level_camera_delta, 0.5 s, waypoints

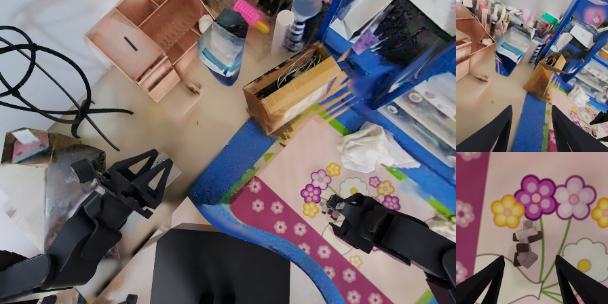R 227 608 -53, -27 95 16, 53 0 85, 59. L -158 431 58, 60 23 77, 76 -46 -46, 45. Camera 630, -7 98 16, 100 7 0

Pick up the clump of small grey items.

R500501499500500500486 L500500500500500500501
